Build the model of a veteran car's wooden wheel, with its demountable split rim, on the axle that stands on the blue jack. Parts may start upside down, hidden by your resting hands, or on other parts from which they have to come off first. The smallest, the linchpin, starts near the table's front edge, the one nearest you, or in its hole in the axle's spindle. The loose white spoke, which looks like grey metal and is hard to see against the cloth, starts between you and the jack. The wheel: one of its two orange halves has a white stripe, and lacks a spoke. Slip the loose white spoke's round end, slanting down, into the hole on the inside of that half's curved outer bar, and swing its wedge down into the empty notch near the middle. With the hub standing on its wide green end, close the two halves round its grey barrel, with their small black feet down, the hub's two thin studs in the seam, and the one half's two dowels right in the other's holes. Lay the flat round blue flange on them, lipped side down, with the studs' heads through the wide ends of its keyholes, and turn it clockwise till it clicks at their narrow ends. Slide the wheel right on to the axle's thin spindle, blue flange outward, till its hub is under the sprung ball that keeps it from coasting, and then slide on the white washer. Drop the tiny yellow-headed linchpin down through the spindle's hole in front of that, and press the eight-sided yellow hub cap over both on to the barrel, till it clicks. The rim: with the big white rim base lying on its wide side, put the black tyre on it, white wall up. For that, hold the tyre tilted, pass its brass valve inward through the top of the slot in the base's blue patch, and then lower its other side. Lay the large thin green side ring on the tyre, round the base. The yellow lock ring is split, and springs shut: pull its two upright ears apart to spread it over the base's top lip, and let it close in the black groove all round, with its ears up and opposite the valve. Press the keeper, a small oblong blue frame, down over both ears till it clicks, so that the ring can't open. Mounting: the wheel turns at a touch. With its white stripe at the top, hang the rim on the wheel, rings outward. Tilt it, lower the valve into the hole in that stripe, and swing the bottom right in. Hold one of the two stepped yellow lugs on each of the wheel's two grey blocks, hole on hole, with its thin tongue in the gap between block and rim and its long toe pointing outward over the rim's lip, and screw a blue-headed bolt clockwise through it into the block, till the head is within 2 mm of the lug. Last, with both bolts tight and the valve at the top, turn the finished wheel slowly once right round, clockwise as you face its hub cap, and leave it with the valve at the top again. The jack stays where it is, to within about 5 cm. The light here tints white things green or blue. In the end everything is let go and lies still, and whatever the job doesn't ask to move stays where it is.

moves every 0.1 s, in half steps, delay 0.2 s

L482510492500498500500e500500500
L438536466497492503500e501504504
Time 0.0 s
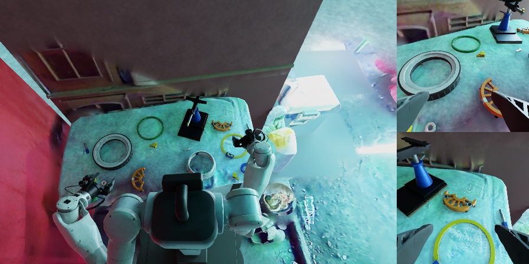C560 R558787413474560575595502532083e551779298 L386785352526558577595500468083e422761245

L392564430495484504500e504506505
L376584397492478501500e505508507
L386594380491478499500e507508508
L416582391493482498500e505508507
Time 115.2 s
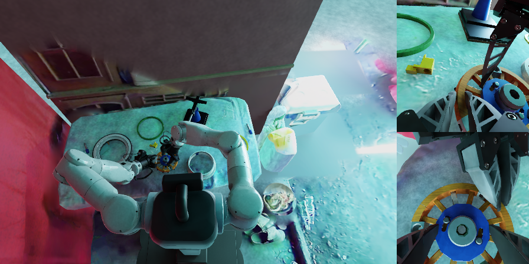C560 R454821389457587475448500586067e537726366 L439821396550560563586475455012e383709334

R499502498501524502490
R501502497500524500490
R501502497500524500490
R499502498500522500490
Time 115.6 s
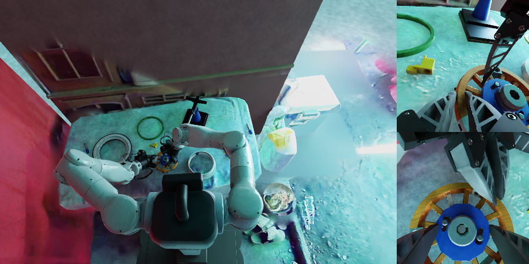C560 R454821389454587482463500593067e542727366 L439821396550560563586476455012e383709334

R499502498500522500490
R501502497500524500490
R501502497500524500490e525526488
R499502498500524500490e523528487
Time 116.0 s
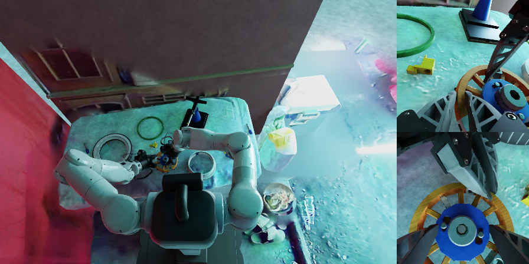C560 R454821389452587490479500598067e546728365 L439821396550560563586476455012e383709334

R499502498500524500490
R499502498500522500490
R499502498501522502490
R501502497501514502490
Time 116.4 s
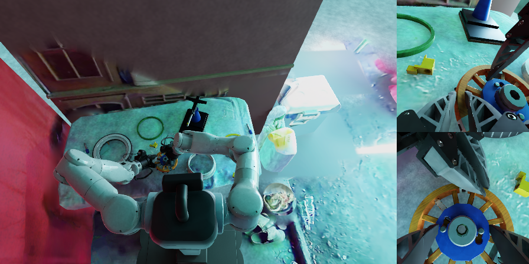C560 R454821389451587499497500600067e551733363 L439821396550560563586476455012e383709334

hold
hold
hold
hold
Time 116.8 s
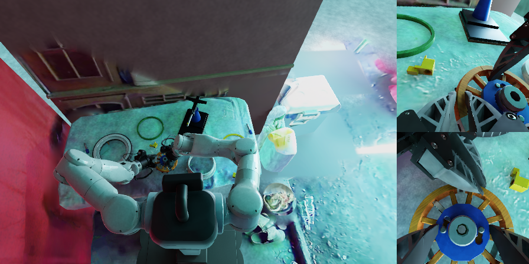C560 R453821389450587503505499600067e553735362 L439821397550559563586476455012e383709334

L502500499500500500514
L500500500500500500510
L500500500500500500507
L496500501
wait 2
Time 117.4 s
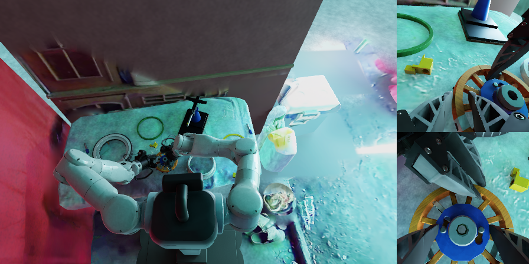C560 R453821389450587503505499600067e553735362 L439821396550560563586475455021e383709334

L491492493
L484484485
L475470473500500500506
L471460462500500500506
L474464465500500500521
L481470473499500498519
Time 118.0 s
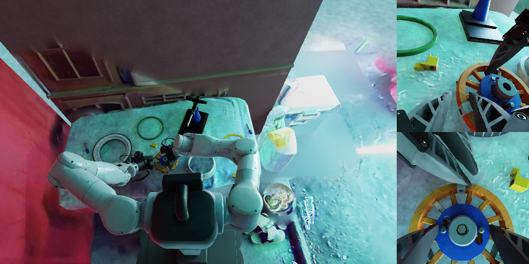C560 R453821389450587503505499600067e553735362 L435817392550560563586476455025e380706329

L491482486501500497510
L499492496
L503496501
hold
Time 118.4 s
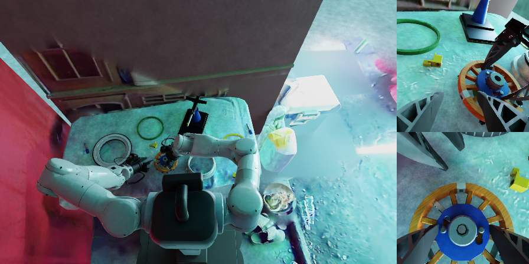C560 R453821389450587503505499600067e553735362 L431812387550560562586475455044e376702322

hold
R503502501499500498514
R503502501499500498512
R503500501500500500508
hold
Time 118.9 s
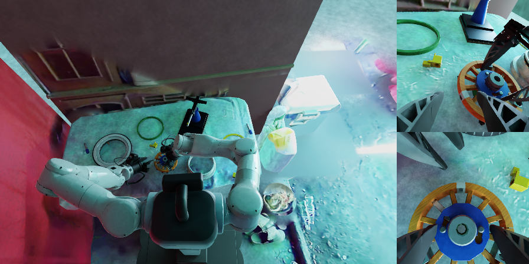C560 R453821389451587503505499600070e553735362 L431812387550560563586475455044e376702321

hold
R497498499
R502488499
R508480499
R518466502
